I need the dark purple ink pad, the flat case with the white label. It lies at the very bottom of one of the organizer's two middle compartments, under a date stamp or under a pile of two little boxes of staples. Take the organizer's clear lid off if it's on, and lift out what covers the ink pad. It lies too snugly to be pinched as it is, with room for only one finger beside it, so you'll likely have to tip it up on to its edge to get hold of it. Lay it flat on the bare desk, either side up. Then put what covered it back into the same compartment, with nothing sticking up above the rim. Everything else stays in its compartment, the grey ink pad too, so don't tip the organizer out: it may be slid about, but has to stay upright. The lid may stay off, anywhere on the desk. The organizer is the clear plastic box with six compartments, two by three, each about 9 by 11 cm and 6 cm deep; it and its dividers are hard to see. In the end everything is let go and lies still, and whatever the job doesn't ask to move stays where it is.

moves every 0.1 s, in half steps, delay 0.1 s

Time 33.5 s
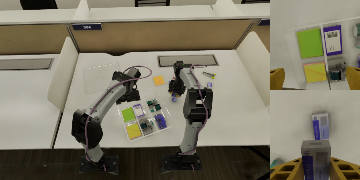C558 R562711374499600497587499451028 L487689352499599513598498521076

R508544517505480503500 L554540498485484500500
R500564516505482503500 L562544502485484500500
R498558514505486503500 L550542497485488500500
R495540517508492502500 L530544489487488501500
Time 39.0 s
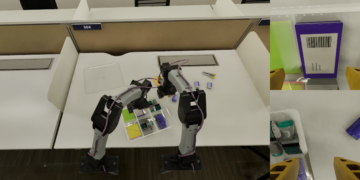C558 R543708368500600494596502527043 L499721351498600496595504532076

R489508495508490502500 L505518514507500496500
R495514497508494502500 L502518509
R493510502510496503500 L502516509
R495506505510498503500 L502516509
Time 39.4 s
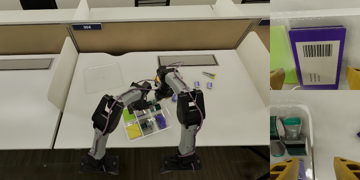C558 R540713366500600493594502533043 L500725351499600497595502532076

R494502507510498503500 L502514509
R493500504508498502500 L502512507
R493500502508498502500 L502512507
R492502500 L502512507
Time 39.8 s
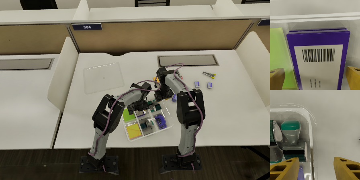C558 R540715367500600495594502533043 L499727352499600498595502532076

R492502498 L502512507
R492496500 L503508505
R494492500 L503504505
R496490501 L503502505
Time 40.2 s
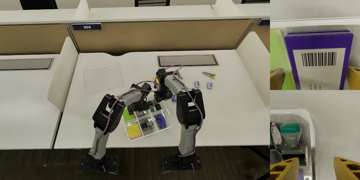C558 R540718367499600496594502534043 L499728352499600498595502531076

R496490499 L501502504
R497490497 L501502504
R497488497 L503502505
R497488497 L503502505
R497490495 L503502505
R497488497 L503502505
R497490495 L503502505
R497488497 L503502505
R497488497 L503502503
R497488497 L503502503
R497488497
R497488497
R497488497
R497490497
R499490498
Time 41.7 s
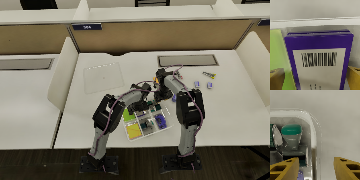C558 R539718367499600497594502534043 L499728352499600498595502531076

R499492498
R501494498
R501494498
R501494498
R500494500
R500494500
R500494500
R500494500500502500494
R500494500500502500494
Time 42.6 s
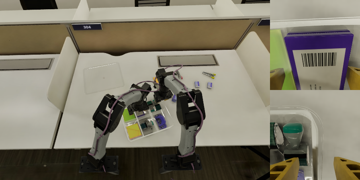C558 R539717367499600497594502534042 L499728352499600498595502531076

R500494500500502500488
R500494500500502500488
R500494500500500500488
R500494500500500500488
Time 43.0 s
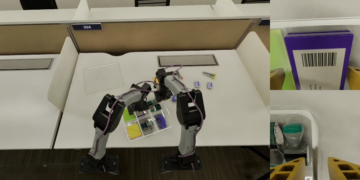C558 R539717367499600497594502534027 L499728352499600498595502531076

R499494502502500501488
R499494502502500501489
R499494502502500501491
R499496502502500501494
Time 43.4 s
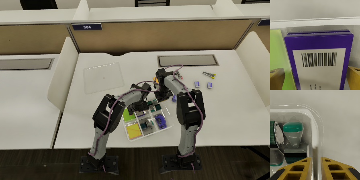C558 R539717366499600497594502534008 L499728352499600498595502531076

R499496502502502501495
R498496501
R498496501
R498496501
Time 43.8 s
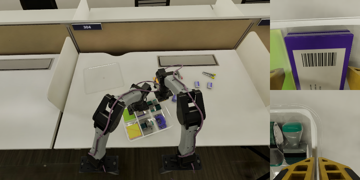C558 R539717367500600497594501534005 L499728352499600498595502531076

R507510496497500497504
R517524490494500492500
R527538484488502489500 L474504487496498509500
R532550479485502486500 L447508472489498518500
R532550479485502486500 L445508471489498518500
R530550479485502486500 L431508462485498525500
R528550478485502486500 L416510451479496534500
R528550478485502486500 L417496454479494534500
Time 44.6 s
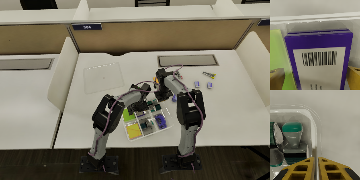C558 R539717367499600497594501534005 L499728351499600499595501530076

R528550478485502486500 L423482455479494532500
R528550478485500486500 L429470457480494528500
R530550479485500486500 L428458459480494528500
R530550479485502486500 L423448455481496526500
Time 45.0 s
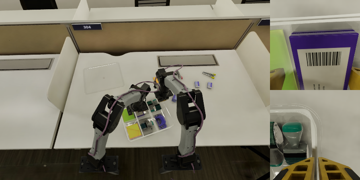C558 R539717366499600497594502534005 L498728351498600499595502530076

R528550478485502486500 L417438454481496526500
R530550479485502486500 L409432452481496524500
R530550479486500484500 L402426450483494525500
R534550480486500482500 L394434446483494525500
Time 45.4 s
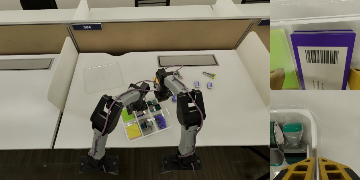C558 R539717366498600497594503534005 L498725351500600499596500530076

R536550480486500482500 L386448439483494527500
R536550480486502482500 L382466436480494530500
R536550480486502482500 L383482434479494532500
R538550481486500482500 L395476444482496528500
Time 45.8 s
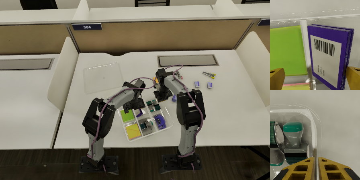C558 R538717366497600497594503534004 L494718351505600502595495530076

R538550481486500482500 L407464453485496525500
R536550480486500482500 L431456463487496519500
R538550481486500482500 L461448475493498511500
R538550481487502480500 L499454489496500507500
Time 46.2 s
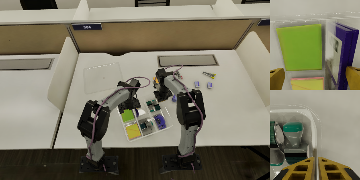C558 R538717366497600497594504534004 L487715349503600500595497531076

R538550481487500480500 L523456500
R538550481486500482500 L533462509
R538550481486500482500 L529478501497496505500
R538550481486500482500 L518486494494494507500
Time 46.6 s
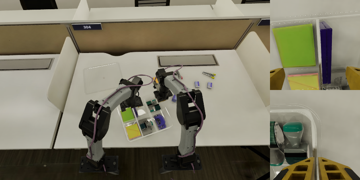C558 R538717366497600497594504534004 L491711351503600501596497529076

R538550481486500482500 L506484493494492507500
R536550480486500482500 L503482495497492505500
R536548480486500482500 L502486494497494505500
R538550481486502482500 L504490493497494505500
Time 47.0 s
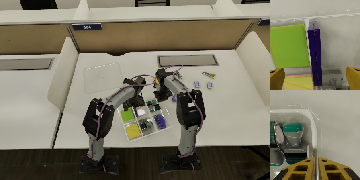C558 R538717366497600497594504534004 L493712351502600500596498529076

R538550481486502482500 L505492495498494506500
R536550480486500482500 L507490498498494506500
R536550480486500482500 L504486501501494504500
R538550481487500480500 L499482502501494504500
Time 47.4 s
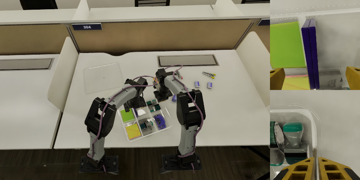C558 R538717366497600497594504534004 L495714351501600498596500529076

R538550481487502480500 L496480501501494504500
R538550481486500482500 L496478499501494504500
R538550481486500482500 L494478498501494504500
R536550480486500482500 L494480498501494504500
R538550481486502482500 L494480498501494504500
R538550481486502482500 L494480498501496504500
R538548481486500482500 L494480498501496504500
R538550481487500480500 L494480498501496504500
R536550480486500482500 L494480498501496504500
R538550481486500482500 L494480498501496504500
R538550481486500482500 L493482496499496504500
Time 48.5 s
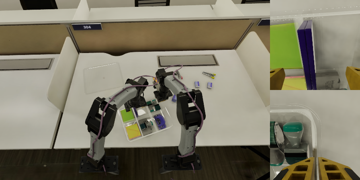C558 R538717366497600497594504534004 L496714351501600499595499530076

R538550481487500480500 L491486494
R536550480486500482500 L493490494
R538550481486502482500 L493490494
R538550481486502482500 L495490497
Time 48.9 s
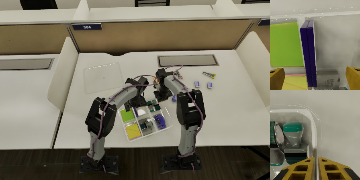C558 R538717366497600497594504534004 L495713351500600499595500531076

R536550480486500482500 L496492499
R538550481487500480500 L496492499
R538550481487502480500 L496492499
R538550481486502482500 L497492497
R538548481486502482500 L497492497
R536550480486500482500 L497492497
R536550480486500482500 L496492499
R538550481486502482500 L496494499
R538550481486502482500 L496494499
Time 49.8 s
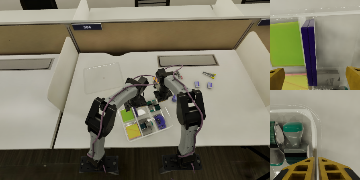C558 R538717366497600497594504534004 L495713351500600499595501531076

R538550481487500480500 L497494497
R538550481487500480500 L497494497
R538550481486500482500 L488524499500498500494
R538550481486500482500 L479552501500496500494
R536550480486500482500 L477568500500496500488
R536548480486500482500 L481558501500496500488
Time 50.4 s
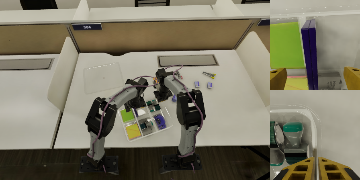C558 R538717366497600497594504534004 L494716350499600498595501531069

R538550481487500480500 L490542508502498499488
R538550481487500480500 L496528507502498499488
R538548481486502482500 L495520505502500501488
R538550481486502482500 L467522485495498503488
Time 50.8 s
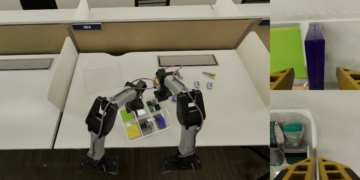C558 R538717366497600497594504534004 L494721351500600499595500532050

R538550481486500482500 L441528466490496506488
R538550481487500480500 L435514463489496510488
R536550480486502482500 L449484474494498507488
R538550481487502480500 L445466473492498514488
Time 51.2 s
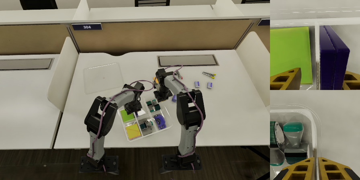C558 R538717366497600497594504534004 L492724349502600498594499533035

R538550481487502480500 L442454470490496516488
R542550482487502480500 L442444470489496518492
R544550482487502478500 L440436468487496519500
R545550485487502478500 L439434465487496519500
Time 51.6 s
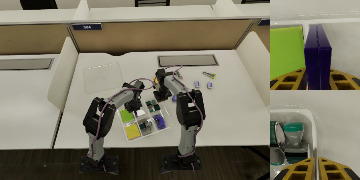C558 R537717366496600496594505534004 L492720350504600500594496533019

R545550485487502478500 L441436466487498519500
R545550485488502476500 L443458465487498517500
R547550485488502476500 L445480465487498517500
R547550485488502476500 L449500466487498517500
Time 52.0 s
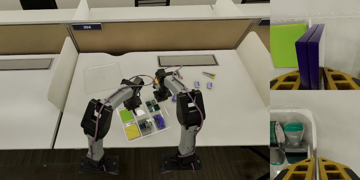C558 R537717366495600496594506534004 L491713350503600500594497534019

R547550485488502476500 L449504466487498517500
R547550485488502476500 L449504466487498517500
R547550485488502476500 L449502466487498517500
R548550483488502476500 L449504466487498517500
R547550485488502476500 L449504466487498517500
R547550485488502476500 L449502466487498517500
R547550485488502476500 L449502466487498517500
R547550485488502476500 L449502466487498517500
R547548485488502476500 L449502466487498517500
R548550483488502476500 L449502466487498517500
R547550485488502476500 L451504467487498517500
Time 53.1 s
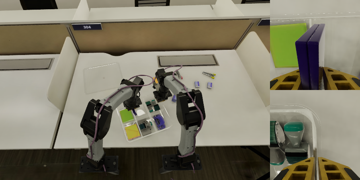C558 R537717366495600496594506534004 L491712350503600500594497533019

R547550485488502476500 L451502467487498517500
R529526491492500481532 L465502476490498516494
R509502496499500487532 L479502484490500514494
R489480503503498497520 L493502494493500511490
